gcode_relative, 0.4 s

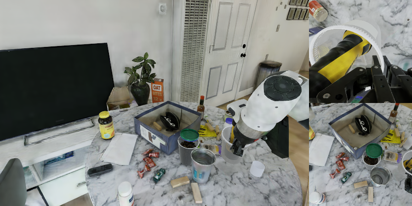R 393 57 167, 26 -37 -89, -24 87 -43, 10. Camera 267 607 601, 65 -62 -45, -70 -71 -2

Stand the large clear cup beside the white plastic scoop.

G91 G1 X-4.8 Y5.2 Z-18.4 A3.3 B0.9 C0.0 S9.1
